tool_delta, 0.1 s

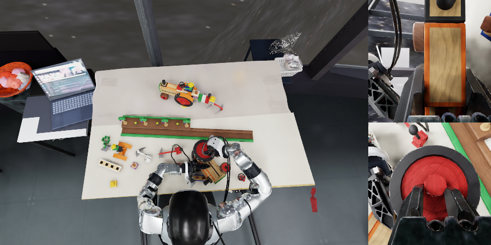R 94 918 218, -67 72 20, 41 14 90, 25. L 99 964 138, 99 12 4, -11 99 -12, 31. Camera 1031, -2 93 37, 100 2 0

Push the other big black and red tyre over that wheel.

R504501499499501499486 L500504499499499500486
